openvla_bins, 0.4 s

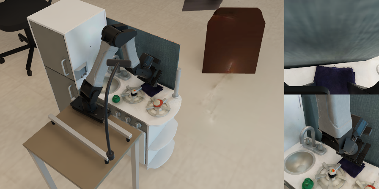R 50 -68 1527, 46 11 88, 76 46 -46, 73. Camera 1077, 0 -70 -71

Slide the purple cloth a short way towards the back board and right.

128 133 130 128 128 128 253
